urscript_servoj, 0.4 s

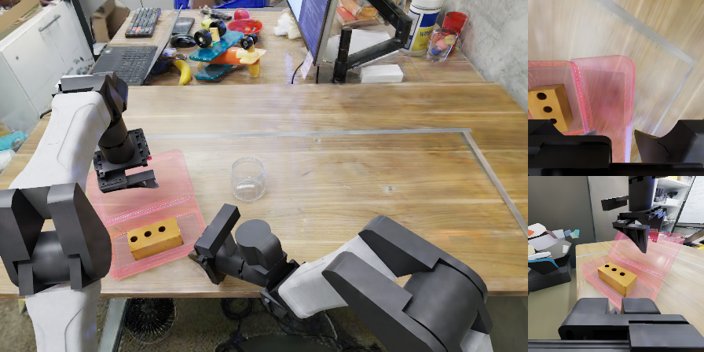R joints 44 130 64 54 -19 -4, 367 181 19, 44 88 -21, 90 -45 1, 0. L joints 6 142 142 -78 -4 -104, 537 281 99, 21 10 -97, 91 34 24, 73. Camera 14 36 631, 68 0 -73, -2 -100 -1
servoj([0.7757, 2.2682, 1.1137, 0.9364, -0.3265, -0.0755]) # right
rq_move(255) # right
servoj([0.1129, 2.4704, 2.4825, -1.3548, -0.0739, -1.8068]) # left
rq_move(4) # left

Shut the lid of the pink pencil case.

servoj([0.7825, 2.2677, 1.1397, 0.9172, -0.3180, -0.0706]) # right
servoj([0.1058, 2.3596, 2.3515, -1.4271, -0.0380, -1.8104]) # left
rq_move(0) # left
